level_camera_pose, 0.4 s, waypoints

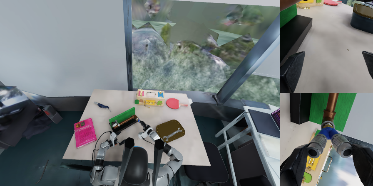R 52 873 469, -52 32 79, -34 -93 15, 58. L -110 951 393, 77 22 60, 64 -19 -75, 83. Camera 1034, 3 72 69, 100 -4 0
R513718367448532579466407515058 L472738348577522560564481425083

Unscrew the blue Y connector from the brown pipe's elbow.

R513718367448531580416463460048
